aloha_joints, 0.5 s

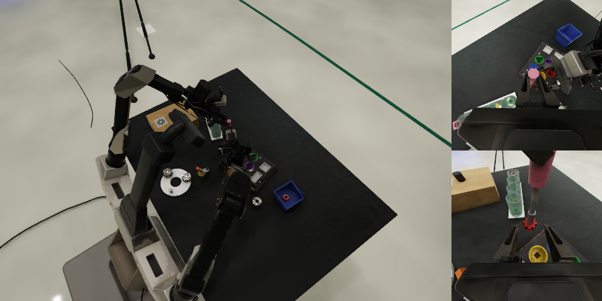R joints 41 111 -79 -25 12 -30, 424 67 114, 39 82 -41, 90 -43 1, 54. L joints -36 87 -79 3 -2 16, 435 91 218, 60 -56 -57, -67 -74 2, 18. Camera 47 -473 1038, 30 46 -84, 83 -56 -1
[-0.625, 1.513, -1.371, 0.055, -0.029, 0.280, 0.18, 0.716, 1.941, -1.376, -0.444, 0.204, -0.524, 0.53]

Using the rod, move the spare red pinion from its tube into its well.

[-0.631, 1.511, -1.380, 0.060, -0.018, 0.284, 0.00, 0.727, 1.979, -1.441, -0.407, 0.191, -0.516, 0.54]
